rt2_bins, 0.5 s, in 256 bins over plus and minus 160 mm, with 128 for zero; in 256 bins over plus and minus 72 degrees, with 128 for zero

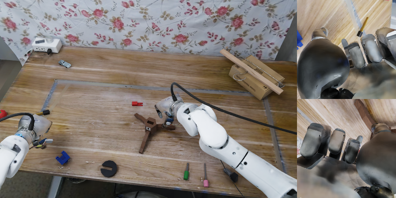R 534 -61 80, -3 26 -97, -98 -22 -3, 30, tips 30 -139 245, 30 -178 244, 29 -143 144, 51 -138 138, 63 -148 117. L 425 392 86, 5 34 -94, 98 14 10, 44, tips -47 143 231, -45 197 231, -14 157 133, 6 159 130, 23 168 117. Camera 36 -36 891, 60 4 -80, 6 -100 0

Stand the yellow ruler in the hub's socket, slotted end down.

0 128 128 128 128 128 128 168 128 128 128 128 127 128 128 128 128 128 128 128 128 128 128 132 201 93 159 140 148 124 128 128 128 128 129 128 128 128 128 128 128 128 128 128 128
